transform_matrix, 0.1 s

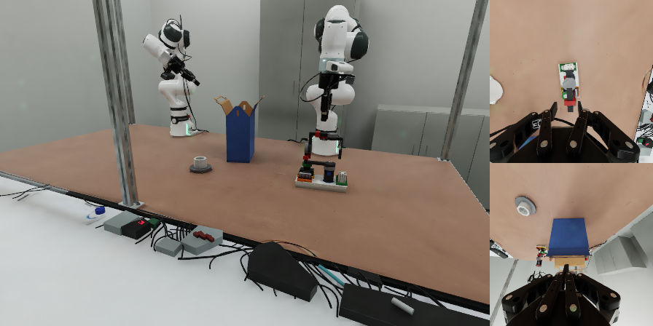R 337 -120 403, -23 73 -64, -96 -30 0, 0. L 500 598 294, 1 -3 -100, 100 7 1, 50. Camera 1665 804 487, -85 -41 -32, -43 90 0
right matrix: 0.186 -0.955 -0.229 0.337 -0.611 -0.295 0.734 -0.120 -0.769 0.004 -0.639 0.403; gripper: 0.000
left matrix: -0.069 0.998 0.014 0.500 0.997 0.070 -0.026 0.598 -0.027 0.012 -1.000 0.294; gripper: 0.050

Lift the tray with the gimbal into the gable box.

right matrix: 0.187 -0.955 -0.229 0.337 -0.611 -0.296 0.734 -0.120 -0.769 0.003 -0.639 0.403
left matrix: -0.077 0.997 0.002 0.507 0.997 0.077 0.000 0.602 0.000 0.002 -1.000 0.283
